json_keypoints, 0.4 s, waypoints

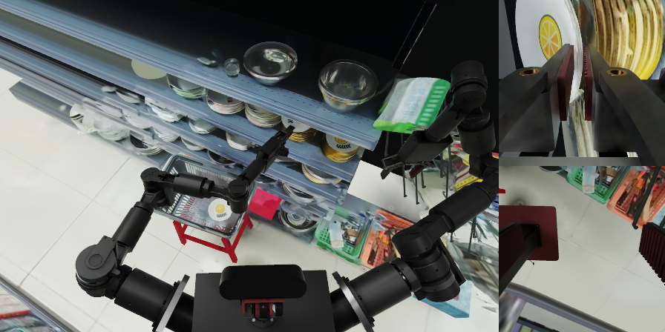R 322 -464 148, -2 1 -100, 1 -100 -1, 86. L 554 -138 111, 79 -55 -25, -21 15 -97, 8. Camera -95 13 962, 50 1 -86, -2 -100 -3
{"right": {"points": [323.6, -465.1, 267.7, 320.9, -411.0, 148.3, 322.3, -516.6, 147.1]}, "left": {"points": [458.6, -71.1, 142.0, 550.8, -135.5, 97.9, 556.6, -139.6, 124.9]}}

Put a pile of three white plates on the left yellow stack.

{"right": {"points": [323.6, -465.3, 267.7, 320.8, -411.1, 148.3, 322.2, -516.7, 147.1]}, "left": {"points": [473.8, -81.7, 134.5, 566.4, -147.1, 94.0, 570.5, -150.1, 113.3]}}
